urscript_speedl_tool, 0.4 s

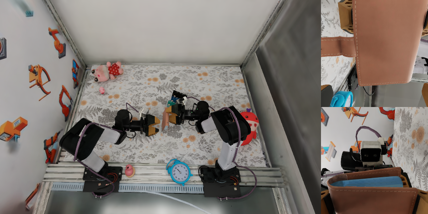R 28 808 400, -100 1 2, 1 100 -2, 78. L -27 814 336, 100 9 0, 9 -99 7, 92. Camera 946, -1 87 48, 100 1 0

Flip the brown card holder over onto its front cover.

speedl(in_tool([0.000, 0.000, 0.000, 0.00, 0.00, 0.00]), a=5) # right
rq_move(55) # right
speedl(in_tool([0.000, 0.001, 0.001, -0.01, 0.00, 0.01]), a=5) # left
rq_move(0) # left
